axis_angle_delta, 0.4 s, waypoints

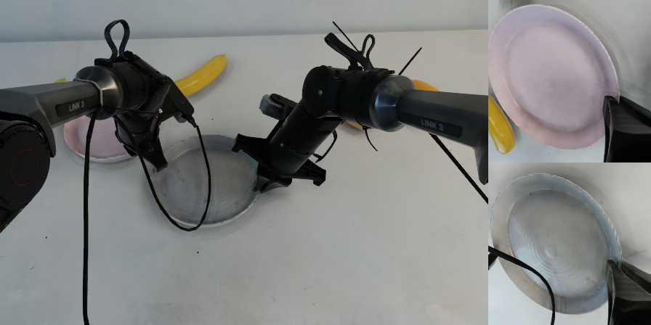R 384 39 30, 6 41 -91, -16 -89 -42, 3. L 471 254 23, 31 27 -91, -71 -58 -41, 4. Camera 1 42 564, 62 3 -78, 1 -100 -4

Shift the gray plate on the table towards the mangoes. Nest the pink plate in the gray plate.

right position: 0.1 -6.5 1.1; rotation: -0.51 -0.02 -0.86 2.0; gripper: 0.0
left position: -3.3 -3.7 2.3; rotation: 0.00 0.03 -1.00 9.8; gripper: 0.0
